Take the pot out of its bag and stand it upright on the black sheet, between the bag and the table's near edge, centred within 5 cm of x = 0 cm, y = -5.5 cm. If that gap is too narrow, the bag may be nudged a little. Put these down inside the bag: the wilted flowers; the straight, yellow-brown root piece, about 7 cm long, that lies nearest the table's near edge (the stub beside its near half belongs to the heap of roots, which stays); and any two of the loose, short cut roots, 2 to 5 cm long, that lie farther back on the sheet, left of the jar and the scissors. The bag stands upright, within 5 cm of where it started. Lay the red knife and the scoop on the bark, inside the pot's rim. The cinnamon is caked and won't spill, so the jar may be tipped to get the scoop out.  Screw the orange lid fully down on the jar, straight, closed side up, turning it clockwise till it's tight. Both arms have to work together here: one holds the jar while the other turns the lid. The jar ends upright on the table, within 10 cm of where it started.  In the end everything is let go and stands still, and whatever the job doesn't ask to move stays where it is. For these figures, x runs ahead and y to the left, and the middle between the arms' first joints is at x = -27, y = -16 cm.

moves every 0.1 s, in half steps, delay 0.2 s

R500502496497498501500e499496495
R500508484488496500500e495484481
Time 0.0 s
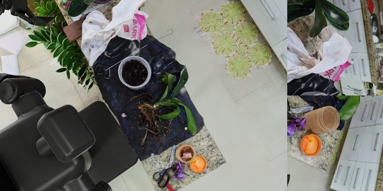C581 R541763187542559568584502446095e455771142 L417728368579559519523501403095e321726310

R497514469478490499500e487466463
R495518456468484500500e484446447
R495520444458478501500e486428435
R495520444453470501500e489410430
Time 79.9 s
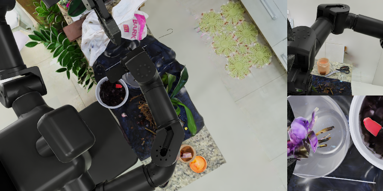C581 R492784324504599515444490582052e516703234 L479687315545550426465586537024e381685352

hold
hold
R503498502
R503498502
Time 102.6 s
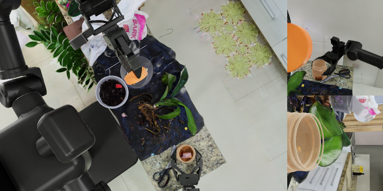C581 R545789238496517598600500504078e464779154 L493704292545550426465586537074e388683352

R511370485e532496504
R501368482e532496504
R491388483e528496504
R490428490e520496502
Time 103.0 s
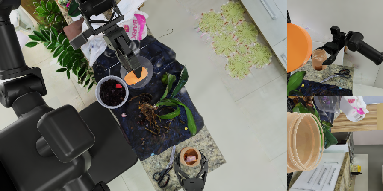C581 R546770235496517598600502504078e468778154 L493704292545550426465586537074e388683352

R494468494e509498500
R498492499
hold
hold
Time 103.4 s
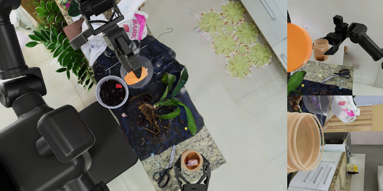C581 R545758233496517598600500504078e471778154 L493704292545550426465586537074e388683352

hold
hold
R500500504e504500500
R503500520499498495490e509500505
R508498539497496485490e518502513
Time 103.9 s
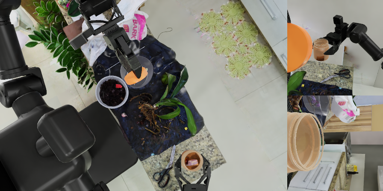C581 R545758233496517598600500504078e472778155 L493704292545550426465586537074e388683352

R511494562498494476490e528502520
R510488579498492471490e536502525
R505484597498488467490e542502531
R498478612499486458490e548500537
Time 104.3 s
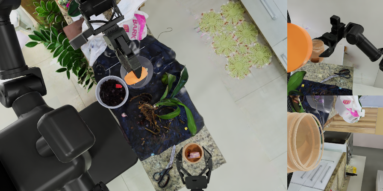C581 R547757243496519598599487507078e475778157 L493704292545550426465586537074e388683352

R487472624500484452490e551498540
R469464632502480448490e554494542
R451460638504476445490e557490546
R431458638503472442490e558486547
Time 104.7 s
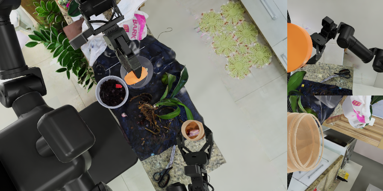C581 R546753266493522597589457516078e484778164 L493704292545550426465586537074e388683352

R410460633506470441490e557482546
R391464627510466439490e555478545
R375478611510464439490e551476543
R361492594509462440490e548474541
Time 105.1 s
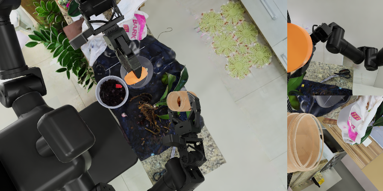C581 R530745293484524596558424529078e495775173 L493704292545550426465586537074e388683352

R354506575507458444490e545470537
R355520556507458447490e542470535
R362534536507458451490e538470531
R372546519503460458490e534472526
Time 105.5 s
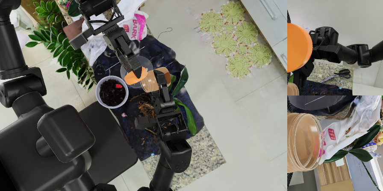C581 R502745311468528591512406533078e504770181 L493704292545550426465586537074e388683352

R391552505501464462490e528474523
R409552494502468469490e524476518
R430546490499474477490e518480513
R452538491498480483490e515486511
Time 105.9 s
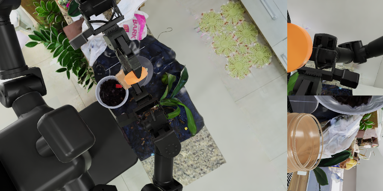C581 R476754314454537581475407528078e510765186 L493704292545550426465586537074e388683352

R473520494501488489490e508492507
R492508498e503496502
hold
hold
